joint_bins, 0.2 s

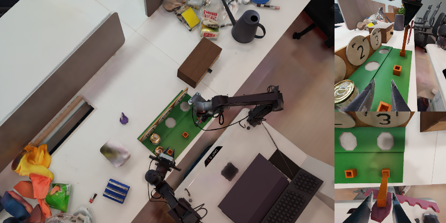R joints 46 86 79 -74 9 46, 227 -117 156, 19 0 -98, -2 -100 0, 31. L joints -5 80 11 44 66 25, 232 126 101, 29 -94 -17, -96 -29 0, 25. Camera 152 249 1498, 16 -18 -97, -76 -65 0

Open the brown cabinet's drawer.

126 125 141 114 129 125 92 115 96 119 112 88 105 72
